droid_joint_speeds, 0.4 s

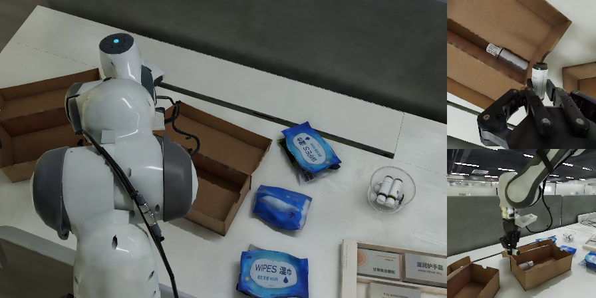R joints 15 32 12 -107 -10 139 8, 578 278 136, 1 -2 -100, -40 92 -2, 24. Camera -11 -160 1253, 47 17 -86, 34 -94 0

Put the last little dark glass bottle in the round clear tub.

[-0.19, -0.11, -0.01, -0.15, 0.05, 0.04, -0.21, 1.00]
